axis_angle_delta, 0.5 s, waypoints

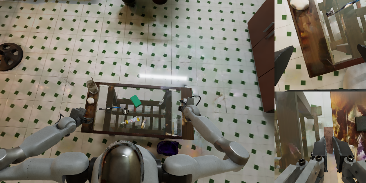R 450 -397 73, 35 -3 -94, -13 -99 -2, 13. L 332 327 173, 40 -12 -91, -29 -96 -1, 98. Camera 44 -40 1473, 36 0 -93, 3 -100 1

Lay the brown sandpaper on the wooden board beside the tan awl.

right position: -3.6 -9.1 -4.3; rotation: -0.16 0.08 0.98 5.2; gripper: 0.0
left position: 0.0 0.0 0.0; gripper: 9.8
